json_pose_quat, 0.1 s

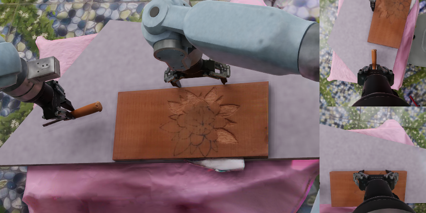R 504 -97 29, 4 -1 -100, -11 -99 1, 104. L 474 230 64, 2 -1 -100, -100 -8 -1, 20. Camera 115 -209 875, 38 24 -90, -6 -96 -28
{"right": {"position": [0.504, -0.097, 0.029], "rotation": [0.005, 0.998, -0.057, 0.019], "gripper": 0.104}, "left": {"position": [0.474, 0.230, 0.064], "rotation": [0.003, -0.736, 0.677, -0.008], "gripper": 0.020}}

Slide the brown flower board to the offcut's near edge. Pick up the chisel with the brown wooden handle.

{"right": {"rotation": [0.004, 0.998, -0.056, 0.019]}, "left": {"position": [0.470, 0.232, 0.050], "rotation": [0.001, -0.709, 0.705, -0.003], "gripper": 0.000}}
